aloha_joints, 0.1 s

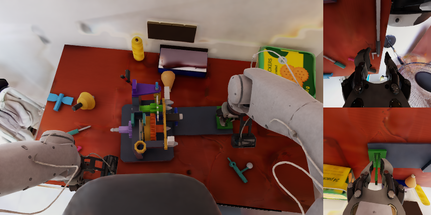R joints 55 -77 -80 -94 -105 -11 -44, 441 -251 51, 1 0 -100, -4 100 0, 20. L joints -72 -80 82 -133 -1 -27 -11, 241 222 52, -11 0 -99, -99 4 11, 36. Camera 167 -24 852, 37 0 -93, 0 -100 0
[-1.263, -1.395, 1.424, -2.321, -0.025, -0.471, -0.196, 0.30, 0.964, -1.342, -1.397, -1.636, -1.828, -0.198, -0.764, 0.16]

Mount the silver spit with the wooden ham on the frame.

[-1.263, -1.395, 1.424, -2.321, -0.025, -0.471, -0.196, 0.31, 0.981, -1.342, -1.397, -1.639, -1.827, -0.198, -0.777, 0.17]
